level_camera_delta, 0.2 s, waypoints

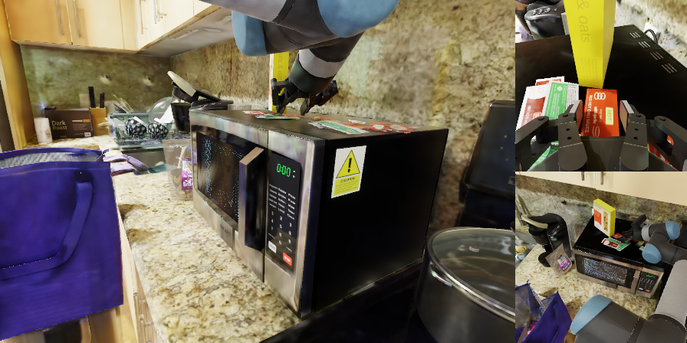R 79 39 642, -16 57 80, 98 -1 20, 44. Camera 349, 1 28 96, 100 -3 0

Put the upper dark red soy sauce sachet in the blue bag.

R501501500500500500500
